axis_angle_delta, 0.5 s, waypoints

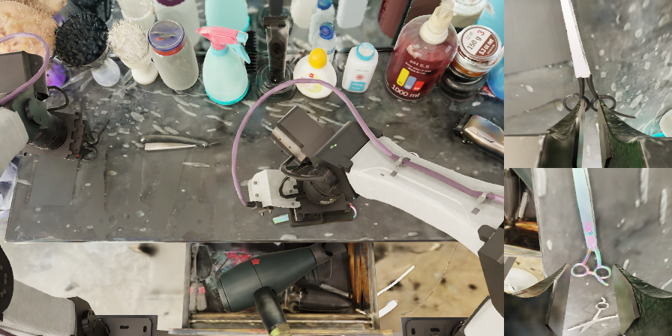R 228 -89 41, -1 15 -99, 99 14 1, 46. L 337 349 50, 25 14 -96, 96 -15 23, 14. Camera 6 4 848, 33 4 -94, 1 -100 -4

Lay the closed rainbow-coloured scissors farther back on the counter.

right position: 0.1 0.2 -2.6; rotation: -0.70 0.29 0.65 1.8; gripper: 4.6
left position: 2.8 -0.4 -2.5; rotation: -0.01 -0.91 -0.42 4.5; gripper: 0.0
